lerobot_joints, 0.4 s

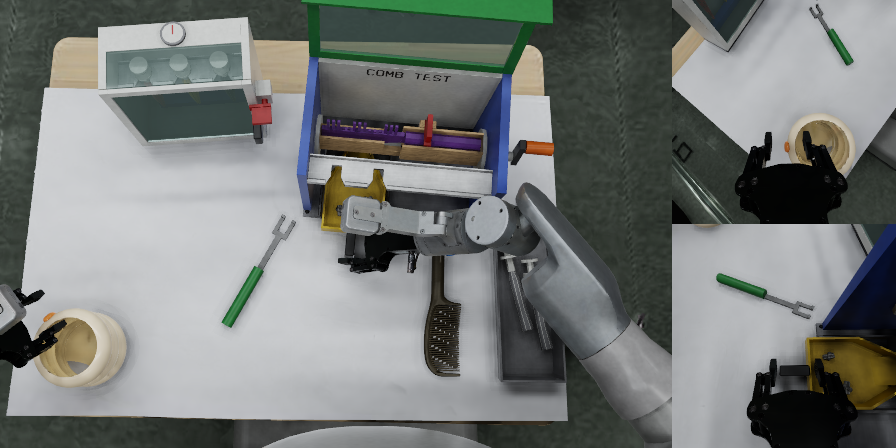R joints 22 27 -45 -94 -2 31 56, 368 18 54, 7 70 -71, 100 -9 1, 51. L joints 69 48 -59 -115 -21 11 -63, 250 415 153, 47 -42 -78, -78 -61 -14, 41. Camera 176 40 1036, 22 0 -98, 1 -100 0
{"right_j1.pos": 21.9, "right_j2.pos": 27.3, "right_j3.pos": -44.7, "right_j4.pos": -94.3, "right_j5.pos": -2.1, "right_j6.pos": 30.7, "right_j7.pos": 55.6, "right_grip.pos": 73, "left_j1.pos": 69.0, "left_j2.pos": 48.0, "left_j3.pos": -58.7, "left_j4.pos": -115.3, "left_j5.pos": -20.8, "left_j6.pos": 11.1, "left_j7.pos": -62.5, "left_grip.pos": 59}

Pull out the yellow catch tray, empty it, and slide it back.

{"right_j1.pos": 21.8, "right_j2.pos": 27.3, "right_j3.pos": -44.7, "right_j4.pos": -94.5, "right_j5.pos": -2.1, "right_j6.pos": 30.8, "right_j7.pos": 55.6, "right_grip.pos": 37, "left_j1.pos": 69.0, "left_j2.pos": 48.0, "left_j3.pos": -58.7, "left_j4.pos": -115.3, "left_j5.pos": -20.8, "left_j6.pos": 11.1, "left_j7.pos": -62.5, "left_grip.pos": 58}
